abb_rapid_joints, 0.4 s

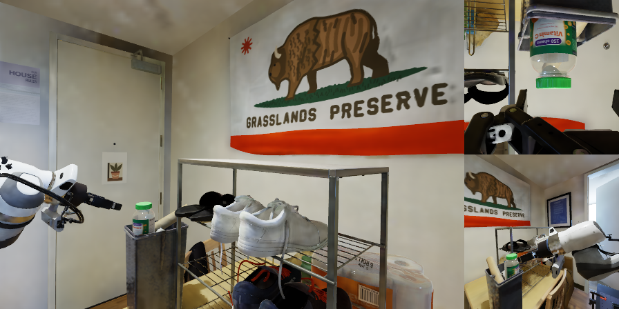R joints -37 -42 71 -146 -11 192 54, 499 361 468, 90 16 -41, -18 98 1, 88. Camera 279 -504 662, 66 75 -1, 75 -66 2
MoveAbsJ [-36.5,-42.4,71.1,-146.4,-11.4,191.7,54.3], vmax, fine, tool0;
g_MoveTo 87.6;

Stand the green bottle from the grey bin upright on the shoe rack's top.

MoveAbsJ [-42.1,-47.3,75.2,-144.4,-10.2,194.6,57.0], vmax, fine, tool0;
